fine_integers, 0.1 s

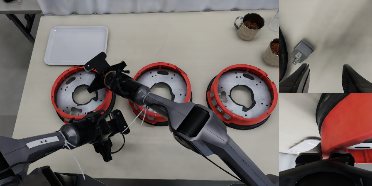R 402 223 60, 50 48 -72, -69 73 0, 11. L 158 195 58, 8 18 -98, -88 -45 -15, 40. Camera 0 1 853, 38 8 -92, 6 -100 -7
40202,22256,5982,-8865,22303,3666,1093,15819,19492,5761,-25209,15182,448,4026

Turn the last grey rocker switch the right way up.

40014,22258,4993,-9051,22360,3633,0,16798,19535,5464,-23261,17688,1102,3960
